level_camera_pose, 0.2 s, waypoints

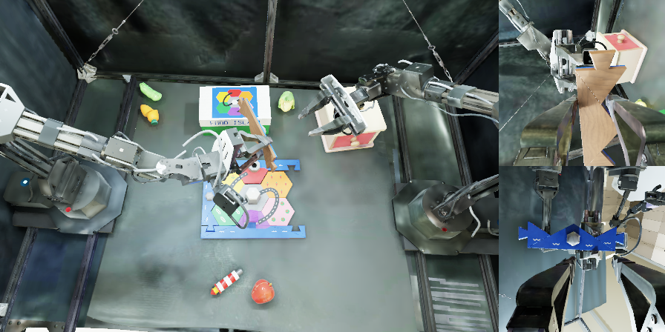R 138 635 390, -88 16 -45, 47 8 -88, 38. L 38 620 326, 89 30 36, -27 96 -11, 29. Camera 890, 1 91 41, 100 -1 0
R534659348412516455547508412038 L510655331589530536473596489029

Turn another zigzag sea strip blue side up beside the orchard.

R533658347411511456545506411037 L510655331589529536473596489000
